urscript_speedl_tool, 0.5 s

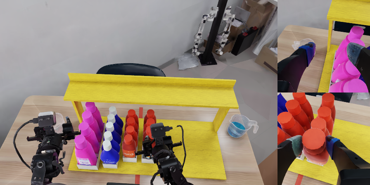R 51 718 398, -19 51 84, 97 -1 23, 33. L -284 627 416, -13 31 94, 99 0 14, 49. Camera 940, 0 76 65, 100 0 0

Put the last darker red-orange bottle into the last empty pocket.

speedl(in_tool([-0.004, -0.013, 0.011, -0.02, 0.00, 0.02]), a=5) # right
rq_move(255) # right
speedl(in_tool([0.000, 0.000, 0.000, 0.00, 0.00, 0.00]), a=5) # left
rq_move(116) # left
